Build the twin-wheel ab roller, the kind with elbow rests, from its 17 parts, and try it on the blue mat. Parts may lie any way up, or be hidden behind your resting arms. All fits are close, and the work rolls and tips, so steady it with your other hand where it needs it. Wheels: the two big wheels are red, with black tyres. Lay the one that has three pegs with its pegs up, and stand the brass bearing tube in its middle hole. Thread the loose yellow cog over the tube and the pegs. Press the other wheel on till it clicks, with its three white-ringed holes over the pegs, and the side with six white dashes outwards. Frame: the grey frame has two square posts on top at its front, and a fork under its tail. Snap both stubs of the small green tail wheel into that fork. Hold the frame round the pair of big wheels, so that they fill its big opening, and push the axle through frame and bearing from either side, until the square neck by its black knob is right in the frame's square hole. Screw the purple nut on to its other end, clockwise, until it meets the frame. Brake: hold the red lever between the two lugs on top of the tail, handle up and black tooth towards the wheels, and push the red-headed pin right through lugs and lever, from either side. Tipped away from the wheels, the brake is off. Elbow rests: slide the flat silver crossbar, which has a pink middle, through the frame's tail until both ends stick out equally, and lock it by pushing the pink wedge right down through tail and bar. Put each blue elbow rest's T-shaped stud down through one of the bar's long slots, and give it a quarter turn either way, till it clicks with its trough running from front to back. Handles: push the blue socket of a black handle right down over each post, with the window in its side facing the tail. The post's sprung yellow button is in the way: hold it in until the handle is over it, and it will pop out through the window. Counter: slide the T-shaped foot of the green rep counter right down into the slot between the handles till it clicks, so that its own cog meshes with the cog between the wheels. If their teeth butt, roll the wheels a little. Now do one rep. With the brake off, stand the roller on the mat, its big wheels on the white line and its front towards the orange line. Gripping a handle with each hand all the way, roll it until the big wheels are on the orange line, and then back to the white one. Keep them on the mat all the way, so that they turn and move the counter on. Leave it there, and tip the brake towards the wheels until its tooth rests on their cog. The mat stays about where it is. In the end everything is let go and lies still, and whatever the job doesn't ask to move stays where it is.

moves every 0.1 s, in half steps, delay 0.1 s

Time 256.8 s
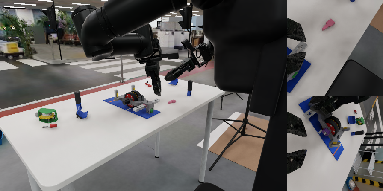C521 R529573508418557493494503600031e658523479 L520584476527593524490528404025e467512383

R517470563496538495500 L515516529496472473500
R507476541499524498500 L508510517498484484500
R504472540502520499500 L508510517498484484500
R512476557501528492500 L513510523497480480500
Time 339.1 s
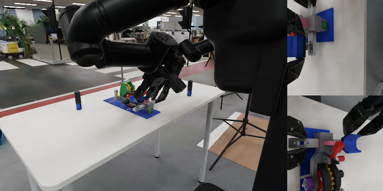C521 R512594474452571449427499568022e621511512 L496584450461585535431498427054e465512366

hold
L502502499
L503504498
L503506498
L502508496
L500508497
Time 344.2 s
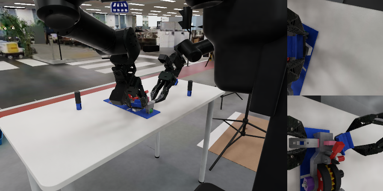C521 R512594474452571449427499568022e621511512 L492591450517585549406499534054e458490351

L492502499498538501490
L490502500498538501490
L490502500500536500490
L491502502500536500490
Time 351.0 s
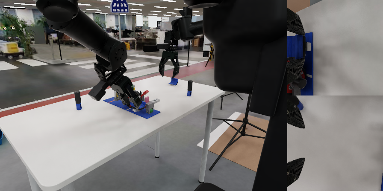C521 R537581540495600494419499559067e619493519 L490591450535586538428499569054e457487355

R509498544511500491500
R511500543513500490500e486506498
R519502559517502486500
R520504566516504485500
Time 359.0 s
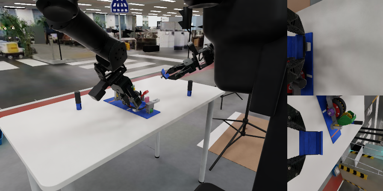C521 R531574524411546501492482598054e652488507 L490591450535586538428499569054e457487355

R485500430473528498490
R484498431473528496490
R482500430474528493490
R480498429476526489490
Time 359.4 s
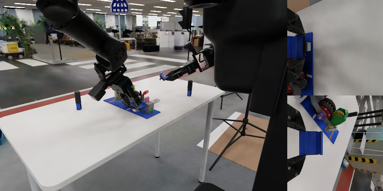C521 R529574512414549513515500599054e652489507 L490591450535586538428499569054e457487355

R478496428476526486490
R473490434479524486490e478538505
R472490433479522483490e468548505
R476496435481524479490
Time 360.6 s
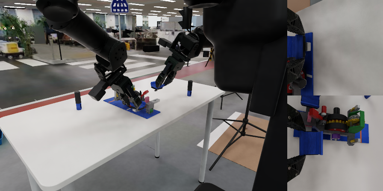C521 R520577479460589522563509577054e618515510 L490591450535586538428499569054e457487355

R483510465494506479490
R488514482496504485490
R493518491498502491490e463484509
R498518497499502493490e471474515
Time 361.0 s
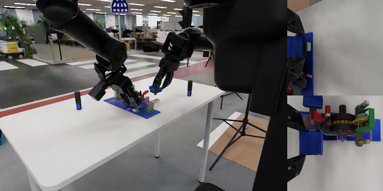C521 R518580474473594520567504574054e607519508 L490591450535586538428499569054e457487355

R498514501502502493490
R497514500501502494490
R498516497498502494490
R499516498499502493490e475478510
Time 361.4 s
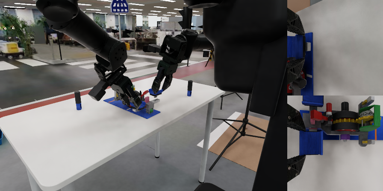C521 R518583473477595520568501573054e603516510 L490591450535586538428499569054e457487355

R500510500e475468517
R498502504
R498500504
hold
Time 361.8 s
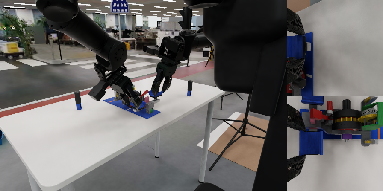C521 R518585473480596520568500573054e600513511 L490591450535586538428499569054e457487355

hold
R500502503
R500504503500498500490
R501504502
R502504503e490474513
R502508503e487470513
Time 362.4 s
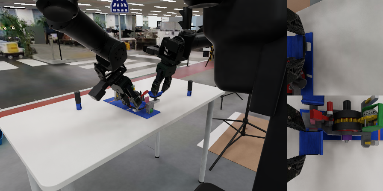C521 R518585472479596519568500573054e599512511 L490591450535586538428499569054e457487355

R501508507
R502512503
R500514503
R500510500e491486505
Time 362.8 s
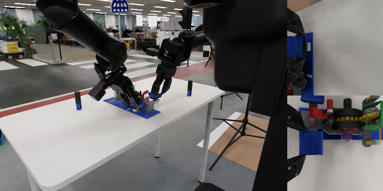C521 R518587473479596520568500574054e598509513 L490591450535586538428499569054e457487355

R500504500e492486506
R500498503
hold
hold
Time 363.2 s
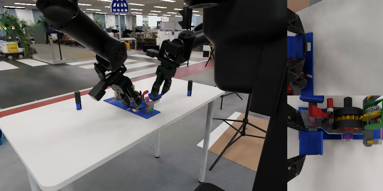C521 R518588473479596519568500573054e597508513 L490591450535586538428499569054e457487355

R501506502
R501512502
R501516502
R501516502e491488505
R502510499e491486505
hold
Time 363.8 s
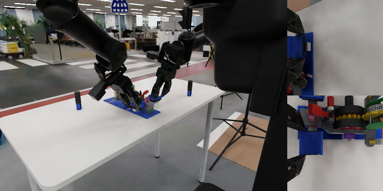C521 R518590473479596519568500573054e596507513 L490591450535586538428499569054e457487355

hold
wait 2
R504502502500482500490
R505502503500466500490
R506502513500462500490
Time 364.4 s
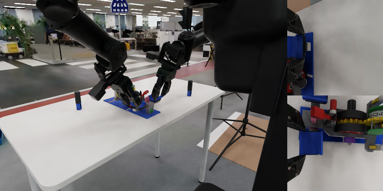C521 R518590472477596517561500579054e596505514 L490591450535586538428499569054e457487355

R507502515502464499490
R507502515502464499490
R505502516502462499490
R505502516502462499490
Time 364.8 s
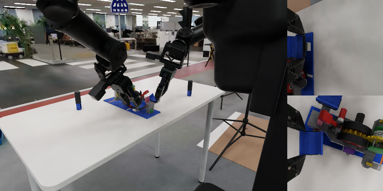C521 R518590473473596510536501593054e597498517 L490591450535586538428499569054e457487355

R505502516502462499490
R505502516502462499490
R505502516502464499490
R502502516502464499490
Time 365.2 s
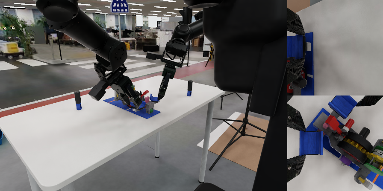C521 R519590475471596502508501600054e596492518 L490591450535586538428499569054e457487355

R502502516502462499490
R501502514502462499490
R503502513502462499490
R500502513502462499490e494494499
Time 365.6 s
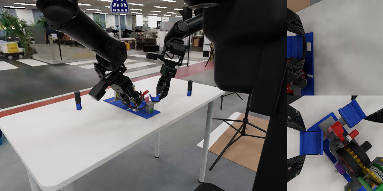C521 R518590477472596493479501598054e595488519 L490591450535585538428499569054e457487355

R502502512502462499490e494496499
R500502510502462499490
R500502510502462499490
R501502507502462499490
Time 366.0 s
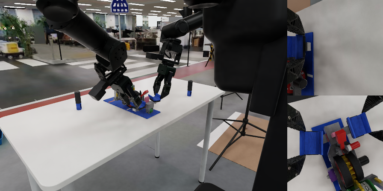C521 R518590478475596486453500588054e594486519 L490591450535585538428499569054e457487355

R501502507502462499490
R501502507502462499490
R501502507502462499490
R501504504500478500490
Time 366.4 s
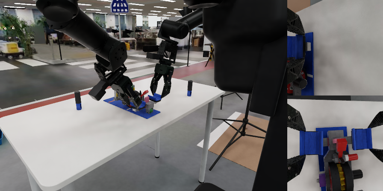C521 R517590479480596480430500571054e592482519 L490591450535585538428499569054e457487355

R502504506e503504500
R504502505
R502502503
R502504503
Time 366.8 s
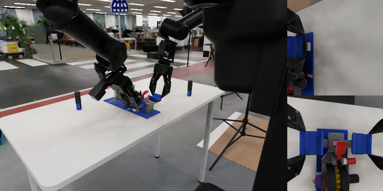C521 R517590479481596478425500566054e592481519 L490591450535586538428499569054e457487355

R502504503
R502502503
R502502503
R502502503
R502502503
R502502503
R502502503
R502502503
R507502505503502498490
R511502507502506496490
R508502504
R505502503
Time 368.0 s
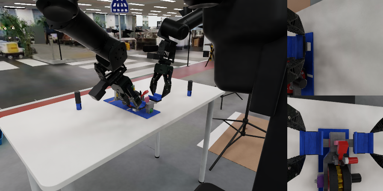C521 R518590480481596480427500568054e592481519 L490591450535585538428499569054e457487355

R504502505
R502502503
R502502503
R502502503
R502502503
R502502503
R502502503
R502502503
R502502503
R502502503
R502502503
R502500503502500499514 L500502500500500500514
R501500502500500500511 L500502500500500500511
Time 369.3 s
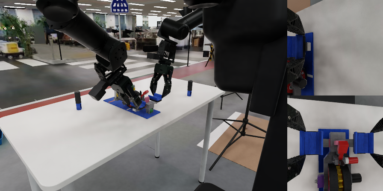C521 R518590480482596480427501568054e592481519 L490591450535585538428499569054e457487355

R500500500500500500509 L500502500500500500509
R493496495 L499494506
R495496497 L499494506
R495496497 L499496506
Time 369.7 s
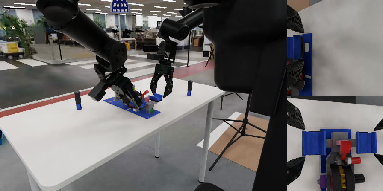C521 R519591481482596480427501569063e592481519 L490592449535586537428500569063e457487355

R495496497 L500496503
R495496497
R496496498
R498498497
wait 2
R504470505 L483466485501494502500
R510442513 L465430472502488503500
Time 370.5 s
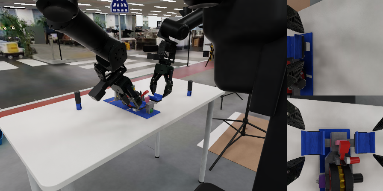C521 R519590480482596480427501568063e592481519 L490590449535586538427499569063e457486354

R505454516 L445432482505476503500
R502484509 L438450499509468505500
L459476500505478503500
L457484504507480502477
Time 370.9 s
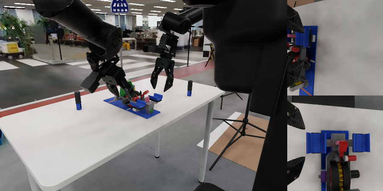C521 R519583482482596480427500568063e595477520 L479579446526585546417495556063e459482343

L439486510510472503477
L451490506506476501482
L452494507506476501493
L439496513508470501500
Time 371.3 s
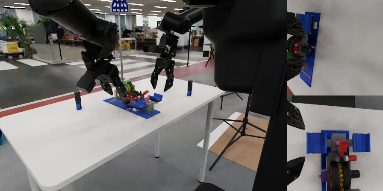C521 R519583482482596480427500568063e595477520 L470576448516582554409491541042e460482339

L452500507507478499500
L452500507508478501500
L437500514513472500500
L452502507507480499500
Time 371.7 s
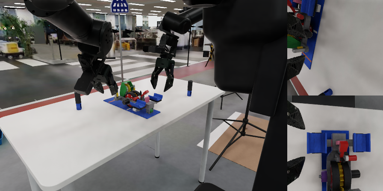C521 R519583482482596480427500568063e595477520 L459575452505578562403488523041e461483337

L451506506509478498500
L438502516513472497500
L452508507509478498500
L452508510509478498500
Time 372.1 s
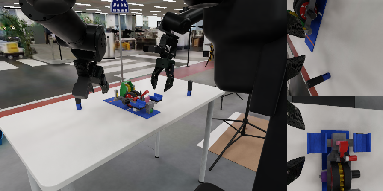C521 R520583482482596480427500568063e595477520 L448574454495573569401488506041e462484336

L442506518513474497500
L455508511509480498500
L457510514510480497500e502524506
L442508523517474496500e502532512
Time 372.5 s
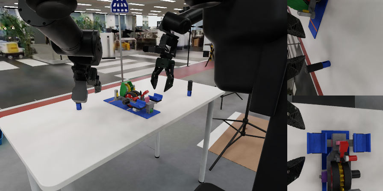C521 R520583482482596480427501568063e595477520 L438574457485567573401489489041e461487337

L457512514513480497500
L464518513510484497500
L459514522515482496500
L459516520512482496500
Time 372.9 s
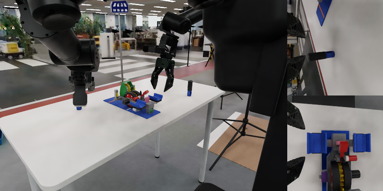C521 R520583482482596480427501568063e595477520 L428575462475558577404493474041e461491340

L478516507505488496500
L486512511504492499500
L487514516507492499500
L488516514506492498500
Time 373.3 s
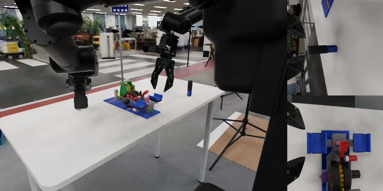C521 R520584482482596480427501568063e595477520 L423576465469554578406496466041e461495343

L489516509503494498500
L490512510503494498500
L490512510504494499500
L492512509
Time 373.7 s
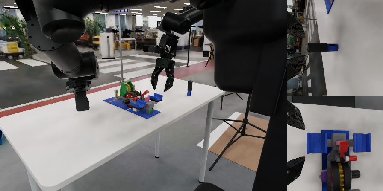C521 R520584482482596480427501568063e595477520 L420578468466551579408498462041e461497346

L492512506502496499500
L493508508503496498500
L498508504
L502508499
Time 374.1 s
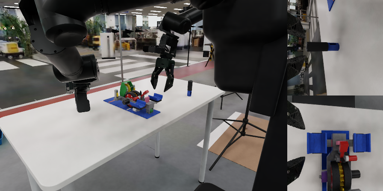C521 R520584482482596480427501568063e595477520 L419579470464550579409499459041e461499348

L502506499
L502504499
L502504499
L502504499
L502504499
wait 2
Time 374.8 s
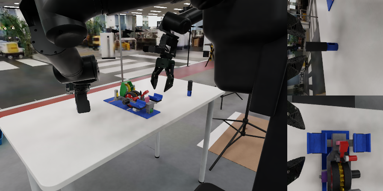C521 R520584482482596480427501568063e595477520 L419579469464550579409500459041e461499349

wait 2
L497510512
L492516522
L492516522
L490512516
L493510513
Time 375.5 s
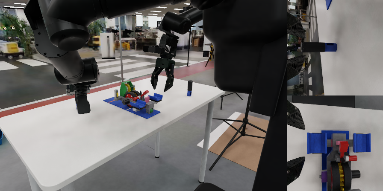C521 R520584482482596480427501568063e595477520 L418582473465550579409500459041e461501352

L494506512
L494506512
L494506512
L494508512
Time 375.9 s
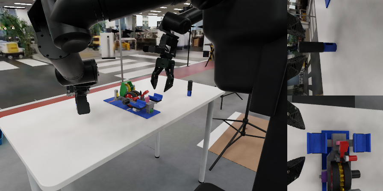C521 R520584482482596480427501568063e595477520 L417584476465550579409500459041e461503355

L495504509
L497502502500500500460
L497500500500500500460
L499500498500500500468
